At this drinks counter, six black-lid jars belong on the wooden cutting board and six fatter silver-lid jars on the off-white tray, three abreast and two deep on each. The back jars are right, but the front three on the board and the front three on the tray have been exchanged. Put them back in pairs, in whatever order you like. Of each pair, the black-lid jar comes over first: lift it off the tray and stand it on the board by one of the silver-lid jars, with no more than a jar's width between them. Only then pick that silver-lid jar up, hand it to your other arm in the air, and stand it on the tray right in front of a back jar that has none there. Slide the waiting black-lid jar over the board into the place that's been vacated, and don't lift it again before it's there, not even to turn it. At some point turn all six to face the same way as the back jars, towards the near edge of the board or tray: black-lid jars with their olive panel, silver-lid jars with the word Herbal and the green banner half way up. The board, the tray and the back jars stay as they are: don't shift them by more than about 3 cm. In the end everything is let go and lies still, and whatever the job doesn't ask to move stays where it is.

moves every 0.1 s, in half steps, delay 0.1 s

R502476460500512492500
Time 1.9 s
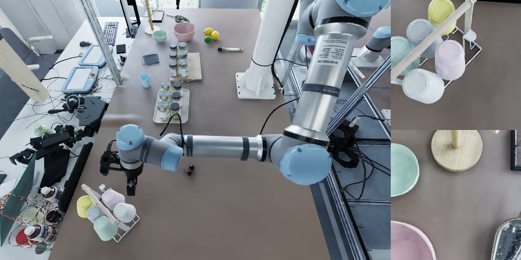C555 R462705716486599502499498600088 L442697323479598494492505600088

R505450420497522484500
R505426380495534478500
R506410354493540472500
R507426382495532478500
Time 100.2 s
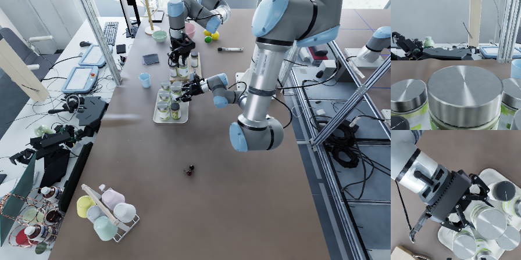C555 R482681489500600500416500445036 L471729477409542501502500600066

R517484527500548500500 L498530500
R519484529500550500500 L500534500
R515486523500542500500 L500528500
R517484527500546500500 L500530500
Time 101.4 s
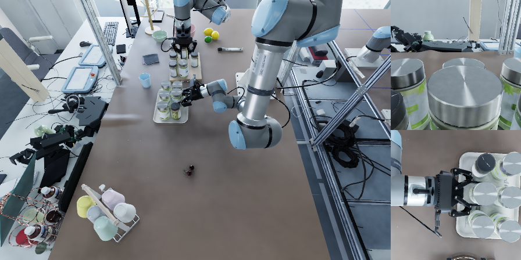C555 R488674497500600500400500498036 L471739477409542501502500600066

R517484525500548498500 L500526500
R517484527500552498500 L500524500
R515486523500542500500 L500518500
R517484527500546500500 L500514500
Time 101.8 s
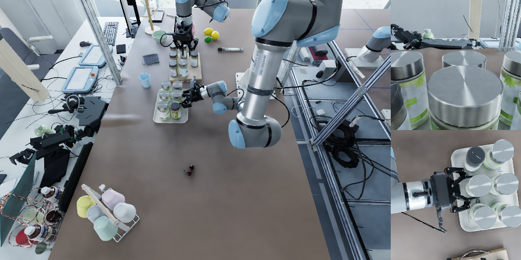C555 R490672500500600500402500520036 L471743477409542501502500600066

R519482529500550500500 L500512500
R515486523502542500500 L500508500
R517484525502546500500 L500506500500500500514
R517482527502550500500 L500504500500500500513
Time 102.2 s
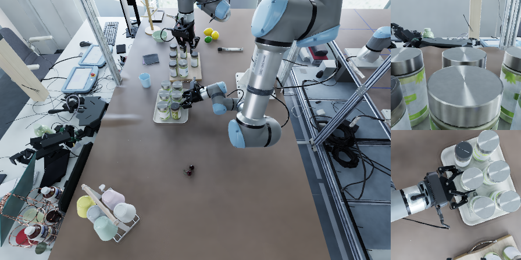C555 R493670503500600500408500538036 L471744477409542501502500600066

R515486523500542500500 L500502500500500500513
R517484527500548500500 L500502500500500500513
R517482529500552500500 L500502500500500500512
R515486523500542500500
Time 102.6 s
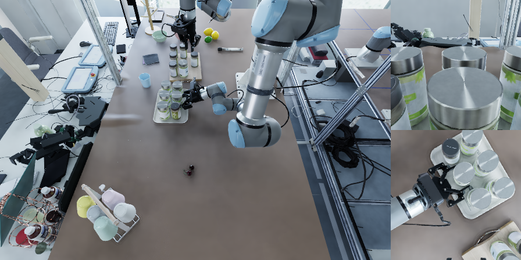C555 R495668506500600500416500555036 L471744477409542501502500600079

R513488521500538500500 L500488500
R513488519500534500500 L500476500
R513490519500534500500 L500464500
R513490519500534500500 L500456498
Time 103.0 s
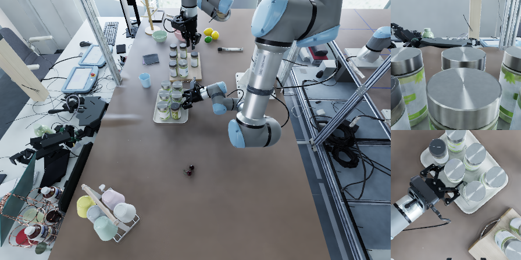C555 R496666509500600500427500568036 L471744477409542502502500600078

R509492516500526500500 L498462498
R509492514500524500500 L498458498
R506494512500522500500 L498458498
R508494512500522498500 L498454498
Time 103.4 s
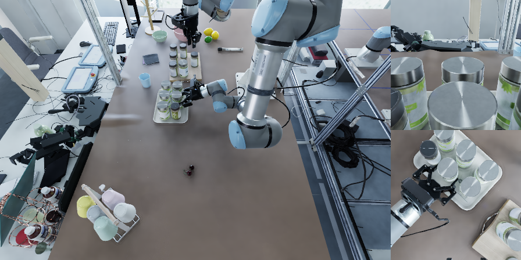C555 R498664510500600500436500576036 L472739477409542502502500600078

R508494512500522498500 L498452498
R509494514500522498500 L498452496
R506494512500520500500 L498454496
R506494512500518500500 L498456496
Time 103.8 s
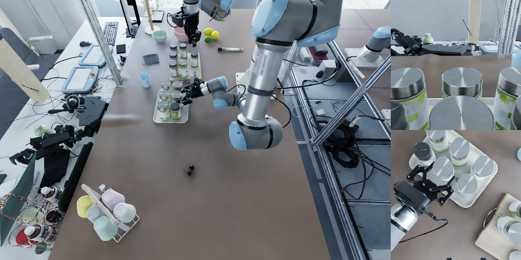C555 R499663512500600500443500582036 L472734477409542502502500600078

R504494510500516500500 L498460498
R504496510502516500500 L498462498
R504496510502514500500 L498466498
R504498508502514500500 L498470498
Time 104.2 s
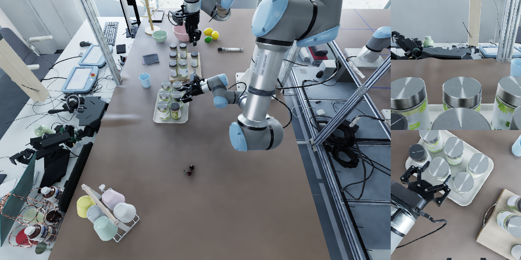C555 R499662513500600500449500586036 L472729477409542502502500600078

R504498508500512500500 L498472496
R504498506500510500500 L498474496
R504498506500510500500 L498476496
R502498506500508500500 L498478498
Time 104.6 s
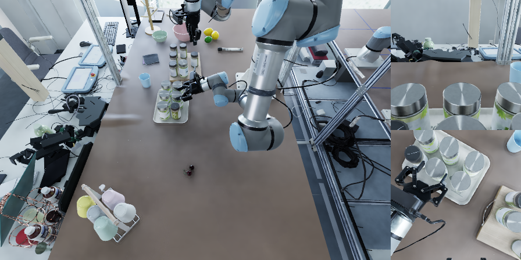C555 R500662514500600500453500588036 L472726477409542502502500600078

R502498506500508500500 L498482498
R502500506500506500500 L498482498
R502500506500506500500 L498484498
R502500504 L498486498
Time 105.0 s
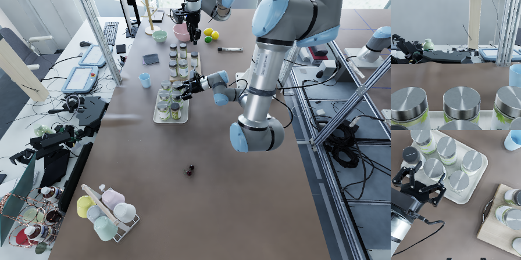C555 R500662514500600500456500590036 L472724477409542502502500600078

R502500504500506500500 L498486496
L498488496
L498488496
R500500504500504500500 L498488498
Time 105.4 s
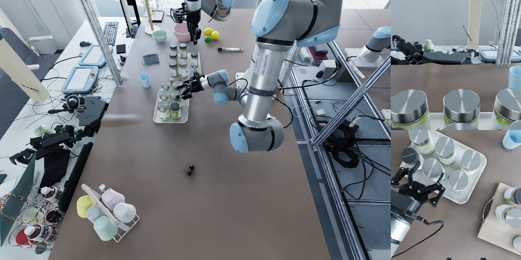C555 R500661514500600500458500591036 L471722477409542502502500600078

L498488498
R500500504500504500500 L498490498
L498490498
R502498502 L498490496
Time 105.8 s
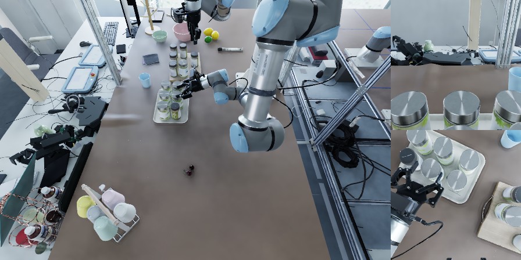C555 R501661515500600500459500591036 L471721477409542502502500600078

R502498502500504500500 L498490496
L498488496
L498490498
L498492498
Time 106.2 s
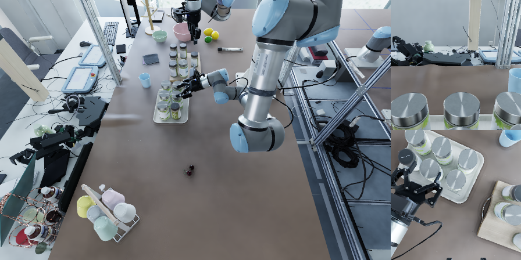C555 R501661515500600500461500592036 L471721477409542502502500600078

L498494498
L498496498
L498496498
L500496498
hold
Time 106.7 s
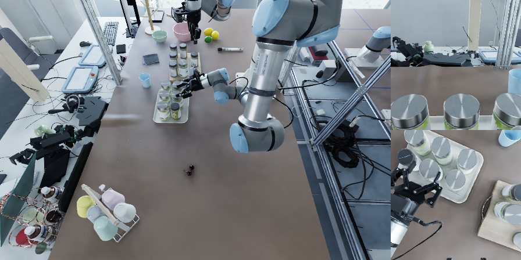C555 R501661515500600500461500592036 L471720477409542502502500600078

hold
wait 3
R498510502500502500500
R494540512502504504500
R489584526504506510500
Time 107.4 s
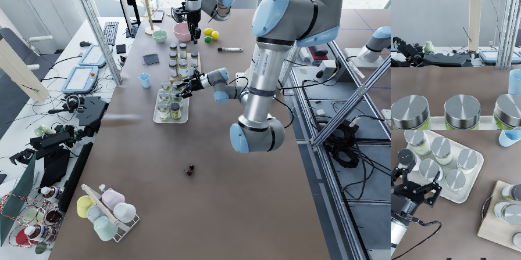C555 R501661515500600500461500592036 L471719477409542501502500600078

R486638547507508518500
R489688567509512526500
R494728588507514532500
R497686574505512528500
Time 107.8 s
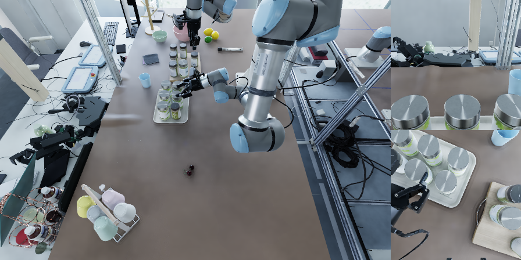C555 R499676520493600503464495593036 L471719477409542501502500600078

R508702592503514532500
R518710609501516536500
R532726635498520542500
R531678611497516534500
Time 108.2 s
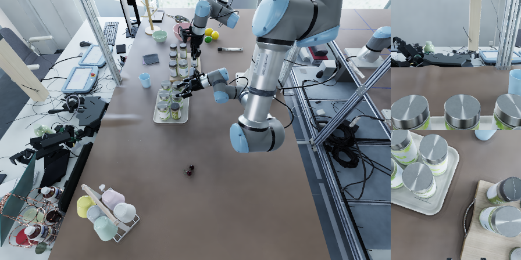C555 R499701531480598505471489595036 L471719477409542501502500600078

R541670626494518538500
R552654640490520540500
R562644658486522545500
R571624671480522547500
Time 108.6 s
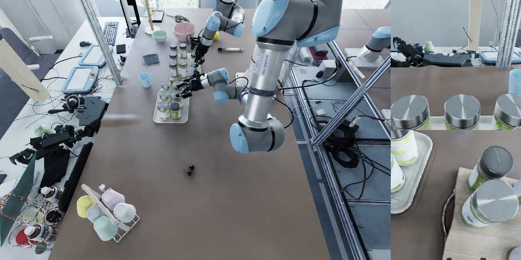C555 R502721544467594506479487597036 L471719477409542501502500600078

R573596671478522547500
R569566661476520543500
R560540644475516537500
R549520620479514529500
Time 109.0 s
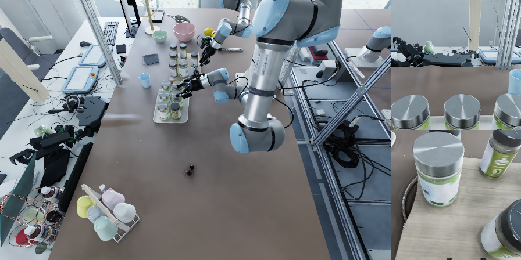C555 R511737567448585502492492599036 L471720477409542501502500600078

R536506589483510521500
R524500557489506514500
R515498531492504508500
R509498516
